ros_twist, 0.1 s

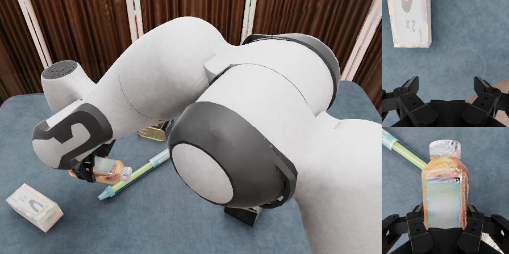R 408 235 113, 1 0 -100, -97 24 -1, 58. L 343 533 107, 1 4 -100, -85 53 1, 85. Camera -96 -9 814, 68 -1 -73, -2 -100 0

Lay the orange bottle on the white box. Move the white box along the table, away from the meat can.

right_twist: {linear: {x: -0.049, y: 0.111, z: 0.000}, angular: {x: -0.02, y: 0.01, z: -0.24}}
right_gripper: {position: 0.017}
left_twist: {linear: {x: 0.004, y: 0.053, z: 0.002}, angular: {x: 0.03, y: 0.01, z: -0.01}}
left_gripper: {position: 0.085}
